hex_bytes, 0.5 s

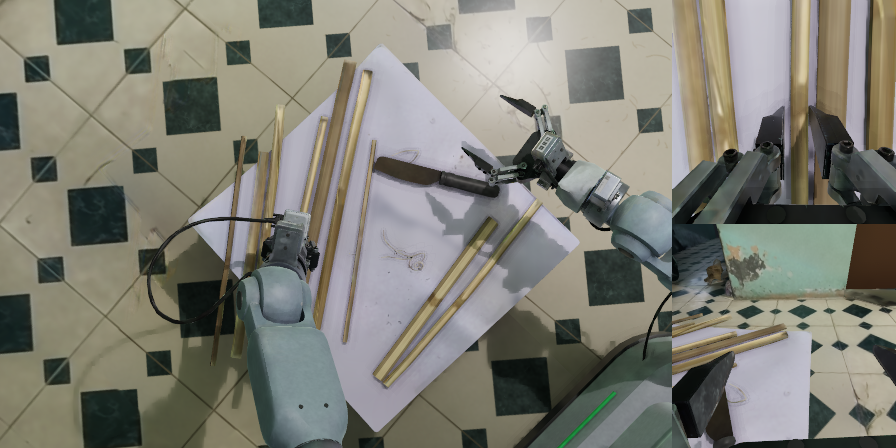R 231 1266 211, -77 28 58, 60 -1 80, 101. L -64 1395 35, 6 94 33, 98 0 -19, 18. Camera 1407, 0 100 4, 100 0 0

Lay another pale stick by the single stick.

80080080080080080000081780F7DC7F68197FEFFF
